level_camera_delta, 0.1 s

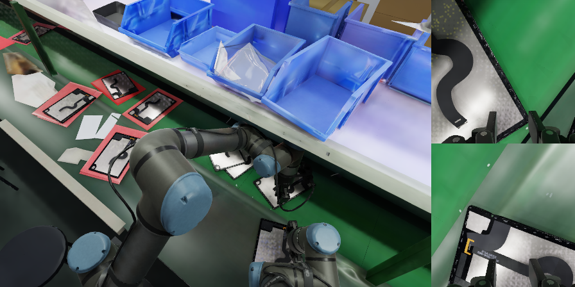R 266 937 282, 0 97 24, 3 24 -97, 37. L 259 945 464, 0 98 -20, 3 -20 -98, 36. Camera 975, 0 78 62, 100 0 0

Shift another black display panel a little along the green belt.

R506501514499496500499 L500501511500496500500
